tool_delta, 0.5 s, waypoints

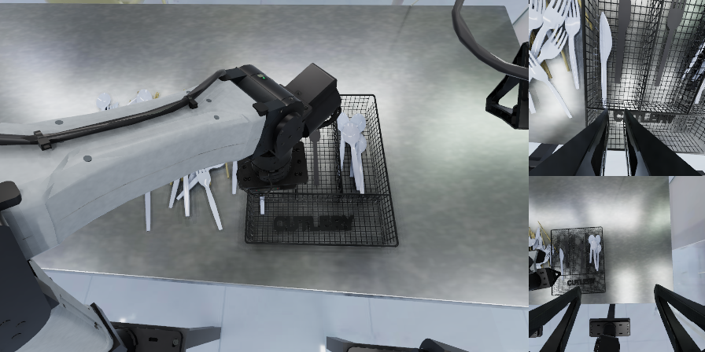R 264 241 189, 3 87 49, 100 1 -7, 98. L -7 479 222, 1 99 15, 100 -2 7, 22. Camera 560, -4 90 43, 100 5 0

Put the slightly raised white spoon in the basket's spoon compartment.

R500500500500500500501 L480328520505505492501
